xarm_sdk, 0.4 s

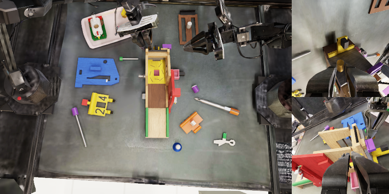R 133 -89 166, -14 96 -25, 90 2 -43, 0. L 161 40 82, -45 -45 -77, 6 -87 48, 15. Camera -225 26 863, 25 2 -97, 5 -100 0
right.set_servo_cartesian([132.8, -88.6, 166.2, -120.2, -60.1, 35.3])
right.set_gripper_position(0)
left.set_servo_cartesian([161.1, 39.7, 81.6, 147.9, 25.1, -10.9])
left.set_gripper_position(199)

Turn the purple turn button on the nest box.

right.set_servo_cartesian([157.3, -70.3, 159.1, -148.9, -70.3, 72.1])
left.set_servo_cartesian([162.4, 38.7, 83.5, 147.5, 24.8, -10.8])
left.set_gripper_position(104)
